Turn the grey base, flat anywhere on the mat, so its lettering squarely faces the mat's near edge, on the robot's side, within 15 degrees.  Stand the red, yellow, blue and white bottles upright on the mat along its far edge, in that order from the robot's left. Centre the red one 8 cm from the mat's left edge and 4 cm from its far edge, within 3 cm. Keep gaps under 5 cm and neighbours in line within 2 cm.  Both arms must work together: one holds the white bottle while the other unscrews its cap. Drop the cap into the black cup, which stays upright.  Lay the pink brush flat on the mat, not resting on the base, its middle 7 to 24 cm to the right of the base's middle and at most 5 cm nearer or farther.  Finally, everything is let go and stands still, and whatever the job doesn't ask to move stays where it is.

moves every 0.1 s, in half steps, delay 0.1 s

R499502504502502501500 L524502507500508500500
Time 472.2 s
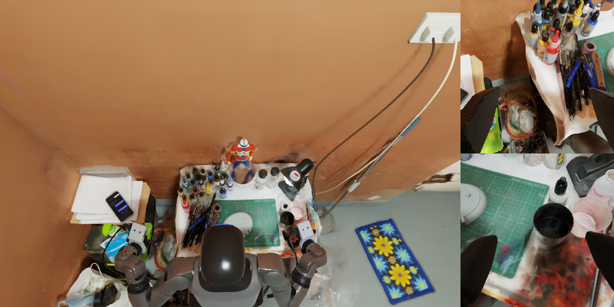C560 R566771317466559573592505538082e553755251 L430750310529559575594495467082e432747249

R500502510504504501500 L549502517502516501500
R500504517506506499491 L592504529502530501491
R503506521507506500491e500500500 L620506536502538501491
R502508528508508498487e498502503 L640510540502544501487
R497508532511510502491 L653514535499550497492
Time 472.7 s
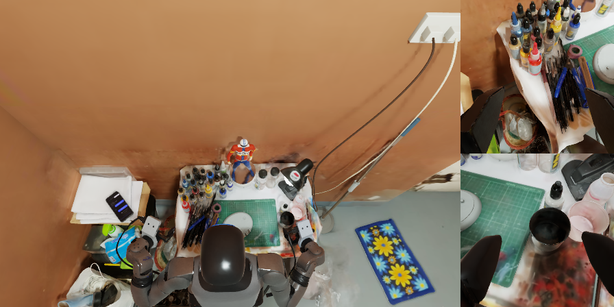C560 R566773320470557577594504534071e552757252 L447751317540559570587499451071e430748258

R497506537513510502487 L658510535501550496489
R498508535512510501491 L654510533499550497493
R502508533511510498488 L648526524493548503488e519512634
R501508530511510498492 L643540518487546508491e531498618
R501506527510510500490 L631566503481534516483
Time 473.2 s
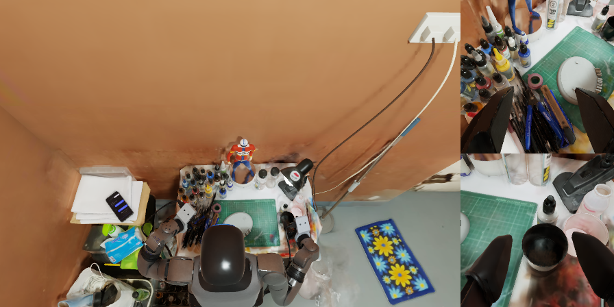C560 R566774328475549584596503527052e549759255 L479752326562557554564502423053e432750280

R501506527510508500494 L624586488478524521488
R500504524508506498492 L597612465473514532482
R500504522507506497495 L574616459473508540488e557516537
R499502519506504499494 L548606465478504536490e536506522
R498502518506504499500 L533592477482502529500
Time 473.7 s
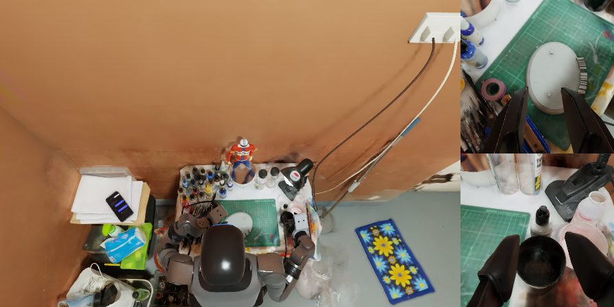C560 R566775332481544588598502521041e546761258 L499773321553577536557499418029e443753293

R499500516506504499495 L518570491489502519500
R498500513506502499500 L507552500494502515500
R498498511 L503526502497502508500e497490512
R495498507 L506506502e495490511
R495498504 L509494501
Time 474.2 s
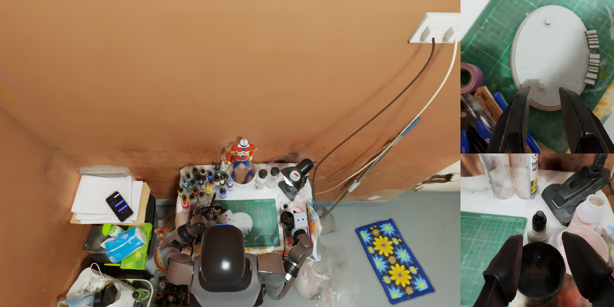C560 R566776334483542589598502519037e545762259 L500785320543585531557501418027e446754294

R495498504 L511492502
R496496502 L509490504
R496496502 L508490506
R496496502 L507490505
R498496503 L507490505
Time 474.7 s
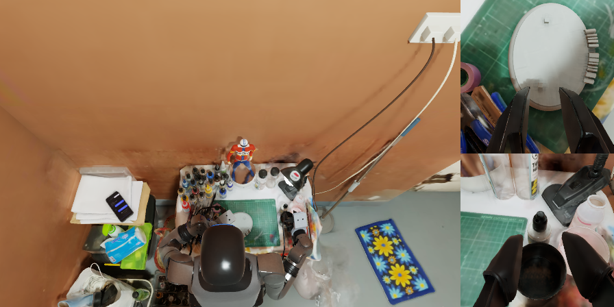C560 R566776334482541589598501519037e545762260 L501785320544585530557499418027e445753294

R498496503 L508488506
R496498502 L507490505
R498498503 L507490505
R498498503 L507490505
R498498503 L508488506
R498496503 L508488506
R498496503 L508488506
R498496503 L507490505
R498496503 L507490505
R498496503 L507490505
L507488505
L508488503
L507490505
L509490504
L508490506
L507490505
L507490505
L507490505
R499510512 L505506506
R496520524 L504522508
R495528533 L502534511
R495530535 L504538512
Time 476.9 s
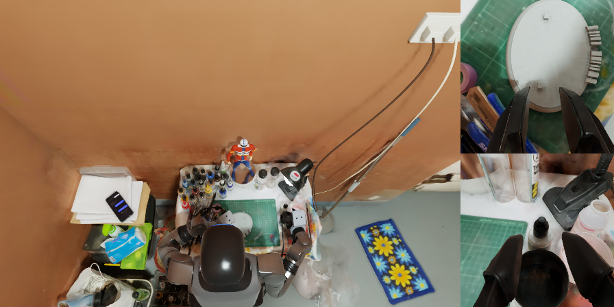C560 R565778338482541590598501519037e545763262 L500789320544585530557499418027e444753294

R495526533 L506532509
R495522528 L507524507
R494518523 L508516506
R495514521 L508512506
R495508514 L507504505
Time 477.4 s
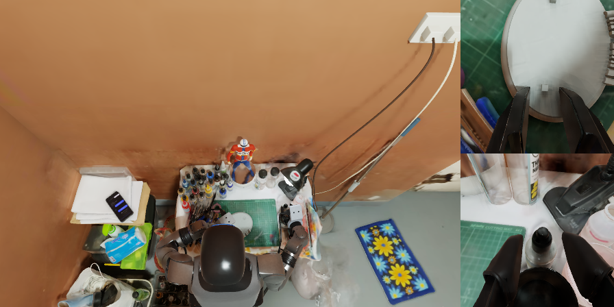C560 R564782344482541589598501519037e545764267 L501795321545584531557500418027e443753293

R497504508 L502504501
R498502503500500500464 L500502500502502501474
R499500502500500500464 L500502500501502503474
R499500502500500500477 L501504496498502503486
R497500501500500500482 L499504497499502504495
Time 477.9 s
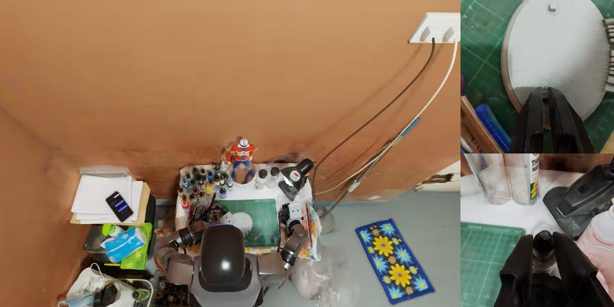C560 R564782345483542589598501519019e545764268 L502795321546583532557500418006e443753292

R497500501500500500482 L499502497499502502495
R497500501502500501482 L499502497499502502495
hold
L497502498
R492488502 L498498496
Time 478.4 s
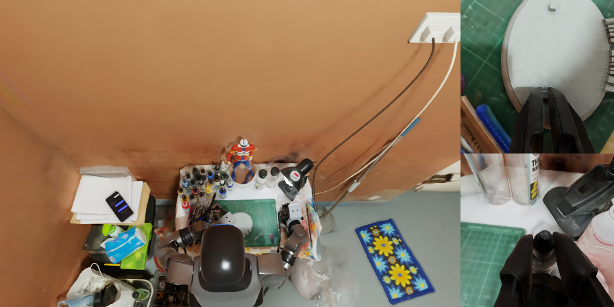C560 R564782345483542589598501519019e545764268 L502795321546583532557500418006e443753293

R484474501 L497494498
R481468504 L497490498
R479470503 L498486499
R486482503 L502488501
R491488503 L503490502
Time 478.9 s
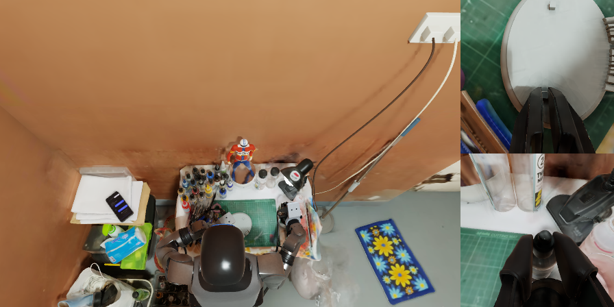C560 R562778345483541589598501518019e545764268 L500795320544584530557499418006e443753293

R493496503 L505490503
R496496502 L507490505
R496496502 L505490503
R496496502 L505490503
R496496502 L507490505
R496498502 L507490505
R496498502 L507490505
R496498502 L507490505
R496498502 L507490505
R496498502 L505490503
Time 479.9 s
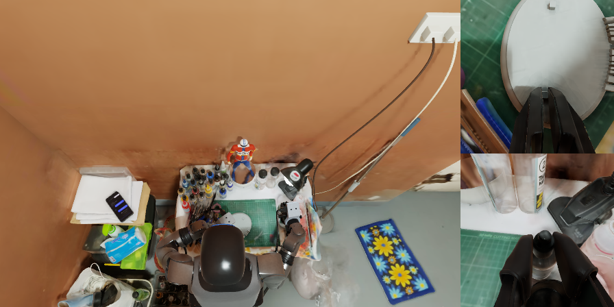C560 R562777345483542589598501518019e545764268 L500795320544585530557500418006e443753293

R496498502 L505490503
L505492506
L504494505
L504494505
L504494505
L504494505
L504494505
L504494505
L504494505
L502496504
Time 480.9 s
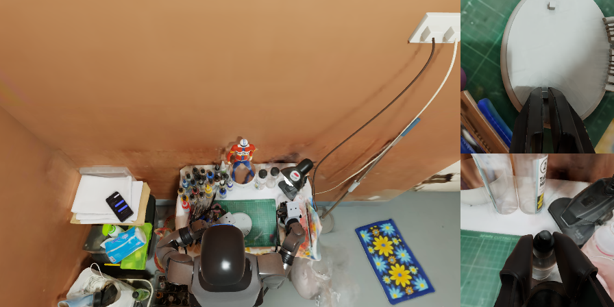C560 R561777345483541590598501518019e544764268 L501794321544584530556500417006e443753293

L503496502
L503498502
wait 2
L499498504503512499496
L500498507503524499496
L498502511502540501496
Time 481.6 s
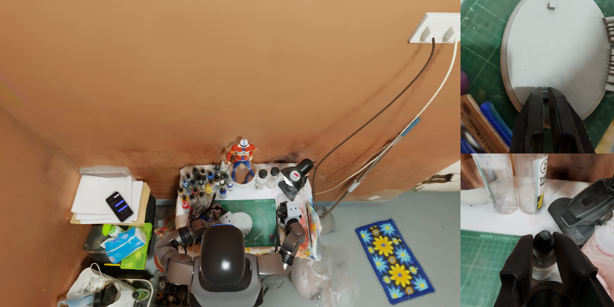C560 R561777345483541590598501518019e544764268 L501793322547583529551501414006e442751295

L499506509499548502496
L496508509499552502496
L498508506499554502496
L500508507499550502496
L499506509501544503496
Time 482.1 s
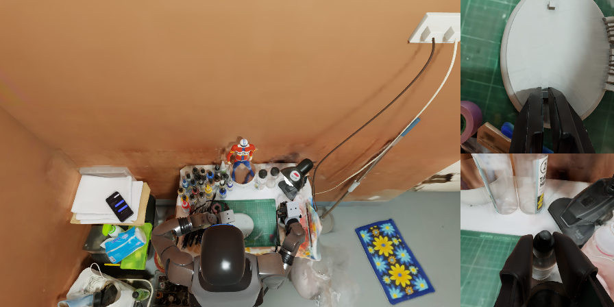C560 R561777345483541590598501518019e544764268 L501793324555583509516501401006e440743303

L497512508501528503496
L497516508502516501496
L497514505500506500496
L495506507
L495502507
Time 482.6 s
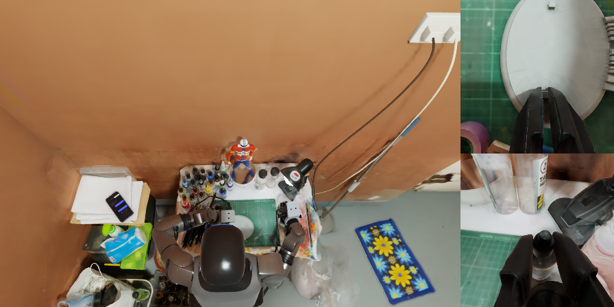C560 R561777345483541590598501518019e544764268 L502795324555583501502500400006e442740305

L495502507
L497502505501500503518
L495502507502500501518
L494502505502500504514
L493504507
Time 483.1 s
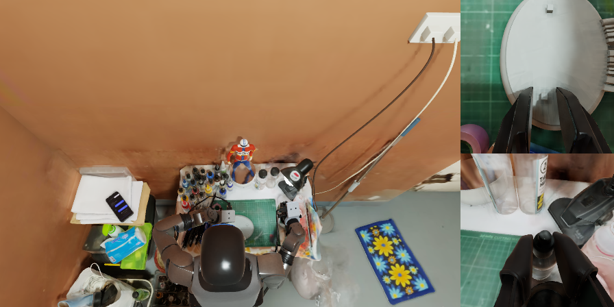C560 R561777345483541590598501518019e544764268 L502795324556583501501500400022e442740305

L491504506
L494502505
L493502507
R475494497500486500490 L493478507502496501500
R450490495498470499490 L493454507503494499500
R409480491498446499490 L493436510507478483511
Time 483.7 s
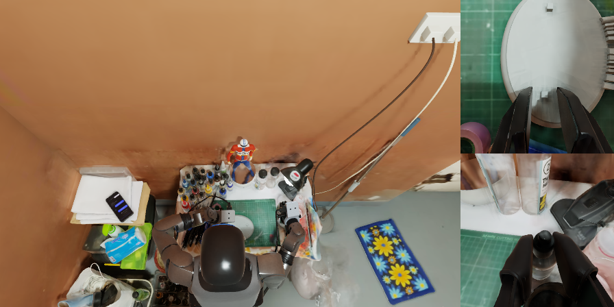C560 R558776345477541588597500525019e545764268 L501792324555583501501501400022e440741303

R384476489498432499490 L494432513511462469511e452512453
R356476484499428502490 L491442516514450459516e450528432
R342480479498432503490 L495446521519448455511
R337488476499446504490 L494450530521448456515
R346496474499460502490 L495454525519452458510
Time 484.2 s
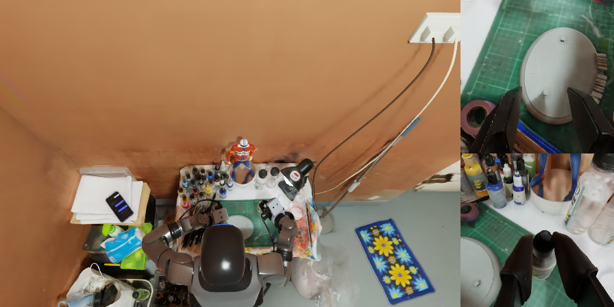C560 R528771342438541567574500568019e547763269 L500782326571565528535503406046e432743293

R364502475497472501490 L493460524518458464512
R381502479498478499490 L492468519516464470507
R411502485498484499490 L493474517513470475508
R433502488498488499490 L494480513509474480505
R464502492498492499490 L494486508508484488500
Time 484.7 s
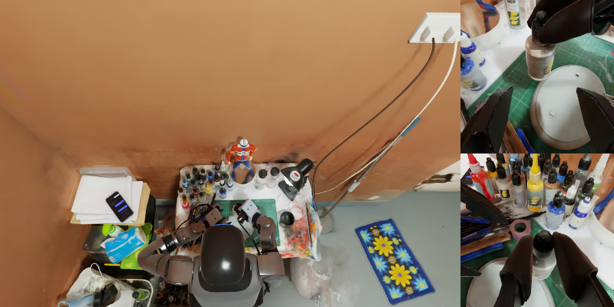C560 R505771338428541556561501579019e542764271 L499776329573544553559500419062e430747283

R483504496 L495494504505492496500
R494502498 L494500501
L494506498
L495506497
L495506497
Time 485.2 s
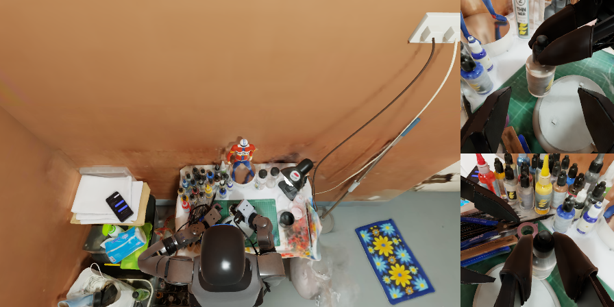C560 R503771338427542554560501580019e542765272 L499774330572541556561500421062e430748281

L495506497
L495506497
L494508498
L495508497
L496506499
L496506499
L497506498
L496506499
L497506498
L497506498
L496506499
L497506498
L497506498
L496506499
L497506498
L497506498
L497506498
L497506498
L497506498
L497504501
hold
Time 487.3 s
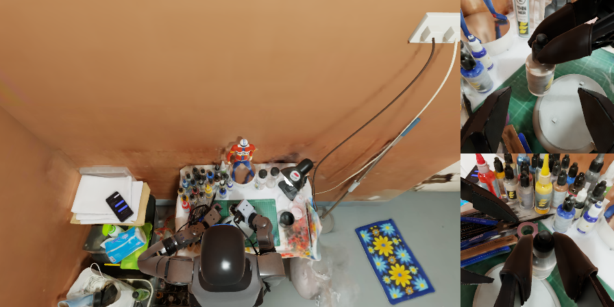C560 R503771338427542554560501580019e542765272 L499775329572542556562500421062e431749282

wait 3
L509508511
L521514522
L532520531
L532526531
L528524526
L524522521
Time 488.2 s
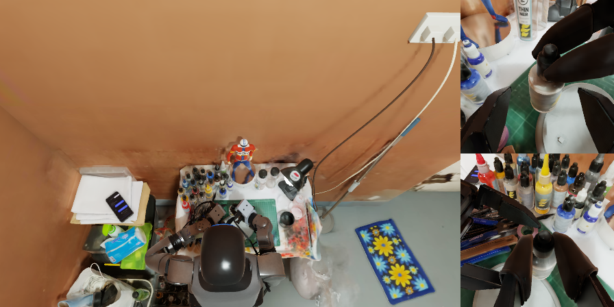C560 R503771338427542554560501580019e542765272 L505778336571541557562500422062e436752286

L522516517
L521512515
L516506509500502500460
L509502504500502500460
L504498501501502498460
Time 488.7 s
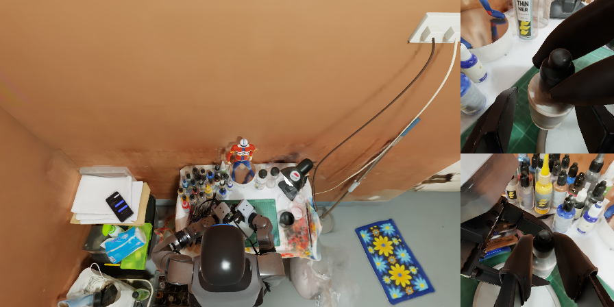C560 R503771338427542555560501580019e542765272 L508781338572543555561499421034e440754288

L502496504503500499467
L502496504503500499467
L502496504503500499467
L502496504
L502496504
R500500500500488500490 L502496501502508501490
R501500498500476500490 L502496501502518501490
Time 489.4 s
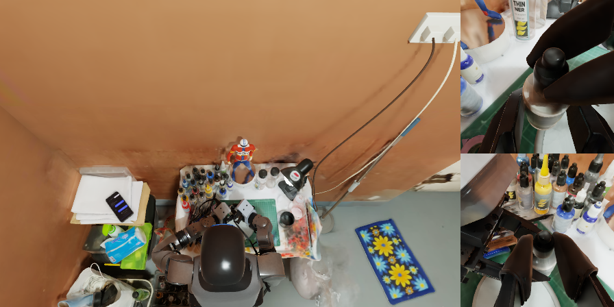C560 R503771338427542554560500580019e543764274 L508781338572542555561500421034e440753289

R501498496500456500490 L503496499500536500490
R500500493499444502490 L503498495501546498490
R500498493499438502490 L502498497501552498490
R501498491498436503490 L501500496501552498490
R503496492498436503490 L501498496500552500490
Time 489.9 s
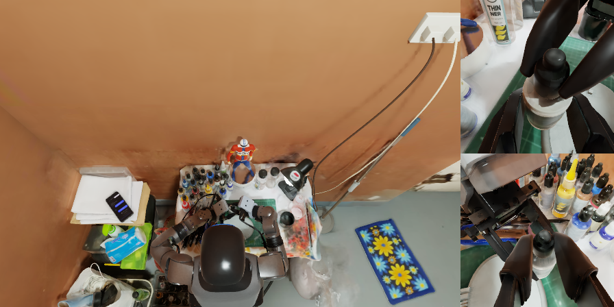C560 R502771337412543521523499597019e550761284 L508781337586542529532500405034e440750294

R503496492498438503490 L499498494502550501490
R505498493499444502490e526458564 L498500496502544501490
R505498493499450502490e521458558 L497500498500536500490e527498521
R505498493498462503490 L499498497501528498490e525502517
R503498499497474505490 L495496504500520500490
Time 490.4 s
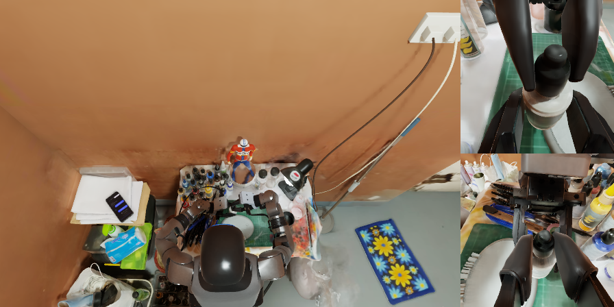C560 R502771336411543484482500598019e554753297 L508782335590543501502499400034e443748300

R504480501498486503490 L498496506503512499490
R505462503e522472517 L498502506
R506466502e523478509 L500502507
R505476503 L498498506
R501488506 L498498506
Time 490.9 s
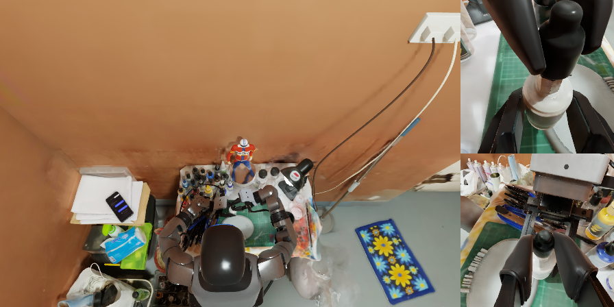C560 R502768335413543476475501597019e556750301 L508783336590543496496499400034e446748301

R503488507 L502492504
R503488509 L503492502
R503488509 L503492502
R503490509 L503492502
R503490509 L503492502
R503488509 L503492502
R503488509 L503492502
R503488509 L503492502
R503488509 L503492502
R503488509 L503492502
R503490509 L503492502
R504492508 L502496504
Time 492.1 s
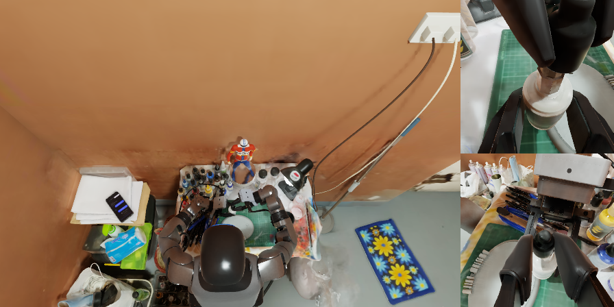C560 R502767335413542476474501597019e556750301 L508782336590543496496500400034e446748302

R504494505 L501498503
R504494505
R502494504
R502496504
R502496504
R502496504
R502496504
R502496504
R502496504
R502496504
R518496505503516499490 L506500502500492500490
R536494508501530498490 L509500504498482499490
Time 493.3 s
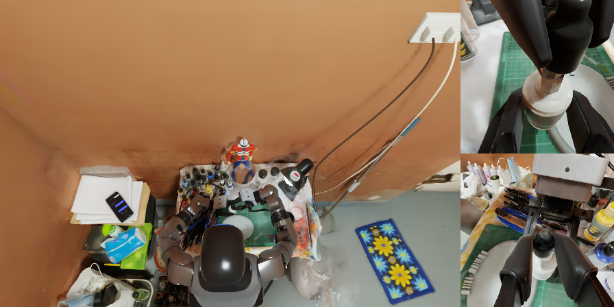C560 R503767336412542479477501597019e558749298 L508782336590543497497500400034e446748301

R560494507501552496490 L523500509499468497490
R575490510501566496490e565488419 L533498513499458497490
R590490511502576494490e562484406 L558500518501452498490
R591486512503576495490 L577508519498452499490
R599494507502578494490 L595514521497458501490
